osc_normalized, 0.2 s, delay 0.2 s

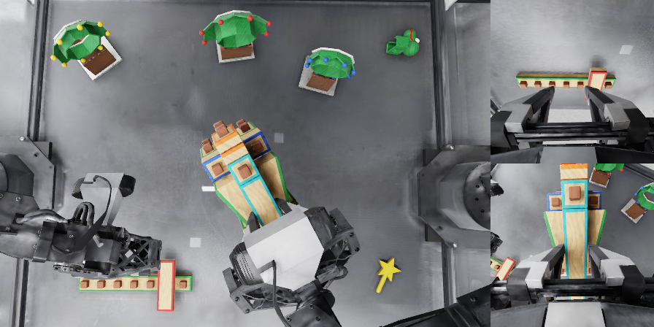R -28 -44 254, 59 30 -75, 50 -86 5, 31. L -125 190 91, -27 0 -96, 4 -100 -1, 46. Camera -7 -11 712, 9 -1 -100, 2 -100 1

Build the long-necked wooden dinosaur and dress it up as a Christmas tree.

[0.000, 0.000, 0.000, 0.000, 0.000, 0.000, 1.00, -0.048, -0.092, -0.017, 0.000, 0.000, 0.000, -0.58]
